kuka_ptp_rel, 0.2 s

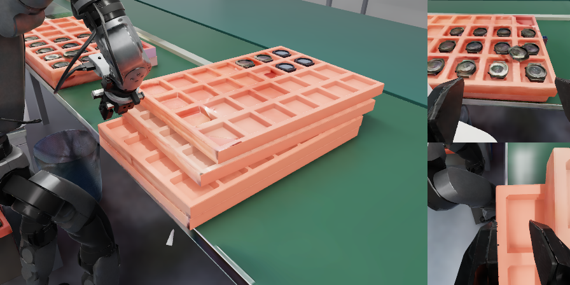R joints -18 -119 97 0 42 -65 26, 71 -271 98, 20 57 -80, 94 -34 -1, 26. L joints 81 48 32 -50 -50 -20 -6, 164 216 164, 93 -24 -27, -25 -97 -1, 80. Camera -396 -799 460, 72 44 -53, 53 -85 1

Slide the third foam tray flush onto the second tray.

R: PTP_REL {A1 -0.06, A2 -0.62, A3 -0.79, A4 1.65, A5 2.97, A6 -0.08, A7 3.24}
R: GRIP(26.9)
